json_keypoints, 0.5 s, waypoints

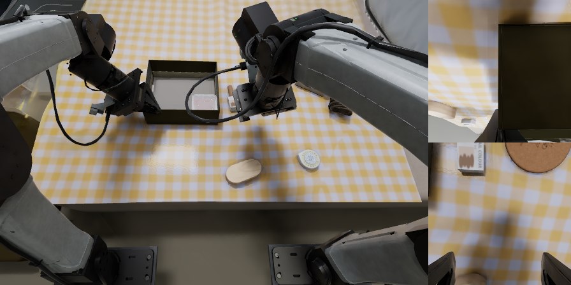R 322 -110 119, 24 -5 -97, 19 -98 10, 69. L 347 138 84, -4 -53 -84, 100 2 -6, 2. Camera 48 0 551, 41 -1 -91, -2 -100 0
{"right": {"points": [294.1, -103.4, 235.0, 313.9, -66.5, 114.0, 331.0, -153.2, 123.0]}, "left": {"points": [352.2, 202.5, 185.5, 358.1, 138.7, 83.5, 336.2, 138.2, 84.9]}}

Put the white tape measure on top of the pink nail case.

{"right": {"points": [217.9, -264.0, 176.7, 215.2, -212.9, 59.2, 254.7, -293.7, 57.6]}, "left": {"points": [352.2, 202.4, 185.6, 357.2, 138.6, 83.6, 337.3, 138.1, 84.9]}}
